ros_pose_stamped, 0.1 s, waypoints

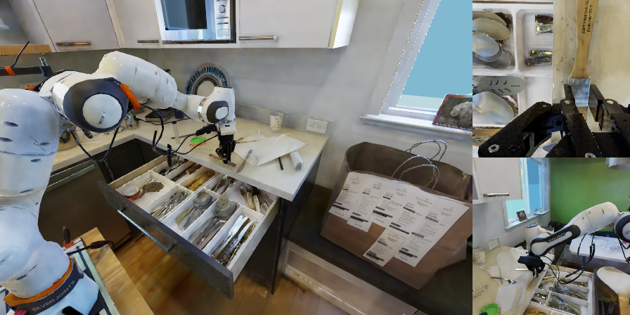R 692 15 30, -1 0 -100, 99 14 -1, 22. Camera 143 -556 535, 62 58 -53, 67 -74 -2
pose: {position: {x: 0.6923, y: 0.0153, z: 0.0299}, orientation: {x: -0.654, y: -0.757, z: 0.004, w: 0.005}}
gripper: {position: 0.0216}

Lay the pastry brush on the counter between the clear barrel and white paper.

pose: {position: {x: 0.6990, y: 0.0136, z: 0.0240}, orientation: {x: -0.659, y: -0.752, z: 0.004, w: 0.001}}
gripper: {position: 0.0000}
